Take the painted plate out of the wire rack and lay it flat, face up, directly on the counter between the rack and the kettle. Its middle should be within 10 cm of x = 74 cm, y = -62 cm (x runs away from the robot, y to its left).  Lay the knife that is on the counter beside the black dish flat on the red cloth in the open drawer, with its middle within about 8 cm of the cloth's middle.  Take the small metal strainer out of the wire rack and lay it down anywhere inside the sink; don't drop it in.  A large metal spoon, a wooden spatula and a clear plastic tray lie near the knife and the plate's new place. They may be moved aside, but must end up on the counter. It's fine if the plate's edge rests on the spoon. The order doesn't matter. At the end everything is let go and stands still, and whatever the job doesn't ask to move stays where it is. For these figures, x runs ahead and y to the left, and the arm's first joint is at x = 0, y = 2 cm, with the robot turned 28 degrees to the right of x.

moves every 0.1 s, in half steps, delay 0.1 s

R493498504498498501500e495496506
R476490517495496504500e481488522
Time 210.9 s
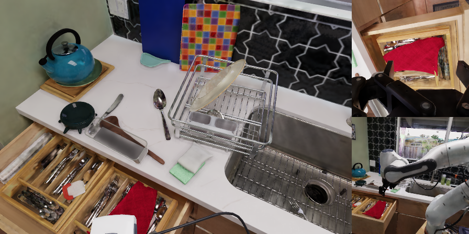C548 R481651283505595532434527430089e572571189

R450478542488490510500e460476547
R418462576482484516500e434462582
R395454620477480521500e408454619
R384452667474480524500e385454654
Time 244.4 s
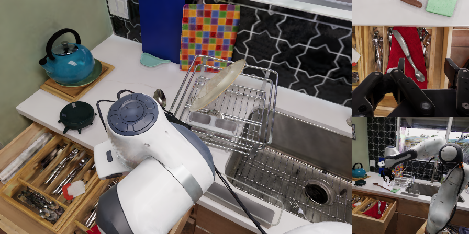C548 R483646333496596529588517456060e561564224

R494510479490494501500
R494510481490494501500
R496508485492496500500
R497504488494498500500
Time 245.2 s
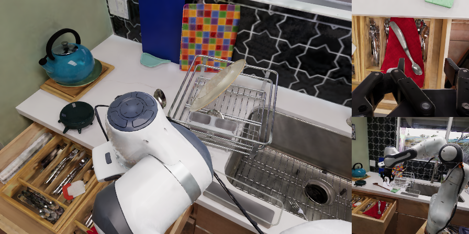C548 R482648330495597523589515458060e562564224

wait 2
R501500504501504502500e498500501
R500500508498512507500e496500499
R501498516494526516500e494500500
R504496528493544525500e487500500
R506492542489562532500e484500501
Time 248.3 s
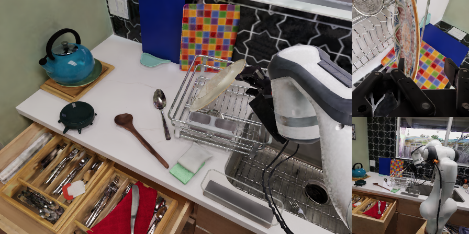C548 R549626398456551574438423516060e556567240

R513508500498508499500
R511508501498506499500
R506508498
R503506497
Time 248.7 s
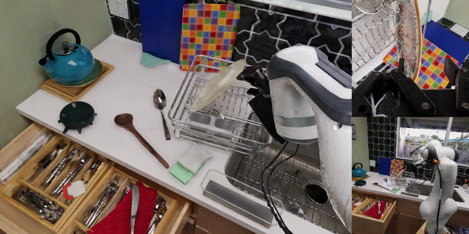C548 R550627399458551575439423518060e555567240

R503504495
R501502496
R501502496
R501502496
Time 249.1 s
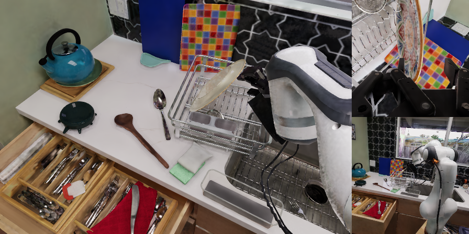C548 R550627399459551575439423519060e555567240

R499502496
R499500496
R499500496
R499500496
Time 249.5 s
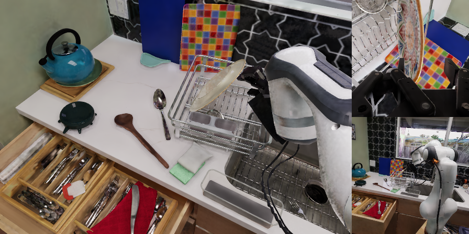C548 R550627399459552575438424519060e555567240

R499500496
R499500496
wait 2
R499498496
R499498496
R487510518
R474522539
R464538561500502500500
R458548583
R469538580
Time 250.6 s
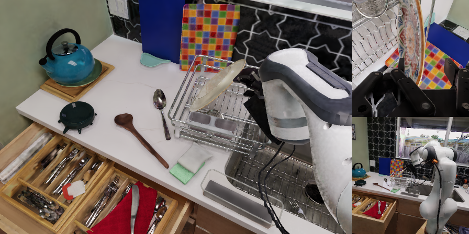C548 R547630400458553574438424519060e555568242

R472536583
R478532581
R481522572
R485516563
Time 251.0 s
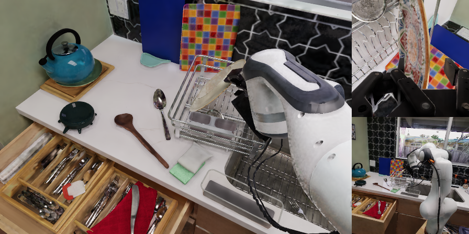C548 R543636407459554573438424521060e554570250

R491508548
R495502539
R498498530504502501460
R498498528504502501460
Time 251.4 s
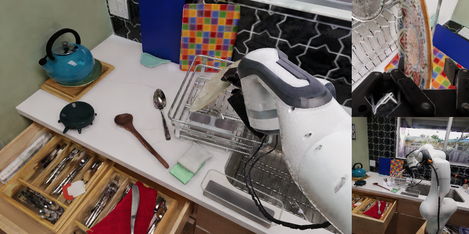C548 R541638411459554574438424521056e553572255

R497498526504502501460
R497500524504502501460
R498502521504500499463
R499504517504500499472
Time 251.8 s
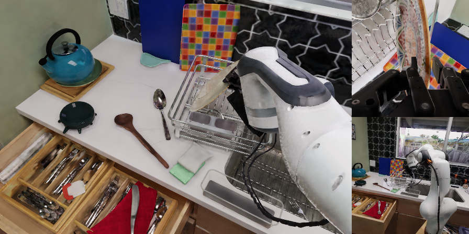C548 R541638413459553574439424521023e553573255

R501502510502500499482
R503500503502500499491
R504502501499500498494
R504502501499500498494
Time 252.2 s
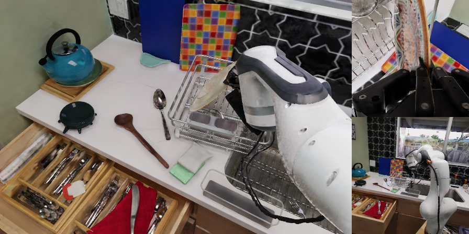C548 R541638414459552575439423520006e553573257

R504502501499500498494
hold
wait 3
R506494498
R507486496
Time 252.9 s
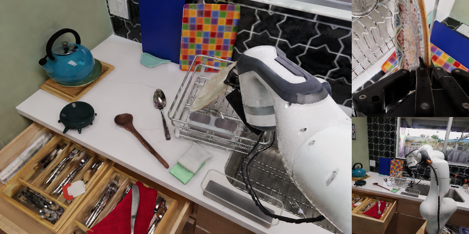C548 R541638414459552575439424520006e553573257

R516462491
R523438485
R523410479496500501494
R520388469
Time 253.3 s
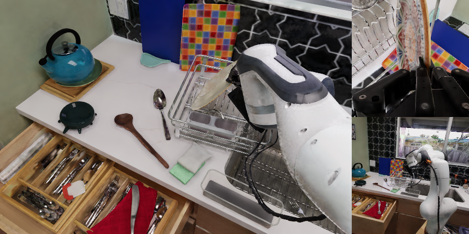C548 R543635415461553575436425520006e553573256

R504366463489498497494
R488356460482498495494
R467348458477496492494
R453344460472498491494
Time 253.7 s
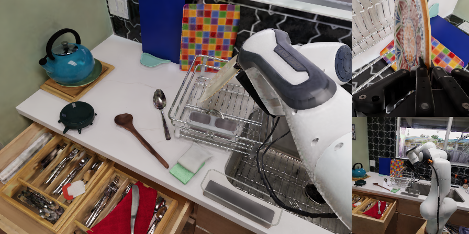C548 R546620414464559572432431523006e554571252

R451352462472498491494
R456360465472500489494
R469390472477500492494
R479416479482502495494
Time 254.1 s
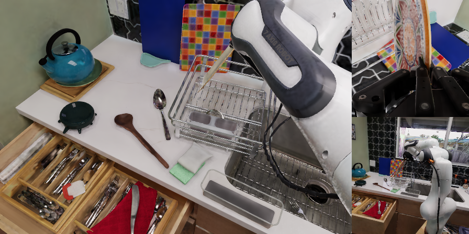C548 R539599409468570564426439528006e554570250

R490452488487502500494
R496476495490504501494
R498490494492504502494
R498492492493504504494
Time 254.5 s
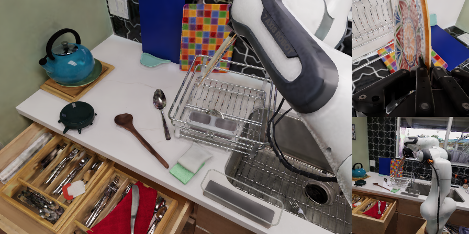C548 R538592409470573561424443531006e553571251

R495488489493502504494
R494484485495502504494
R496484487
R497488488
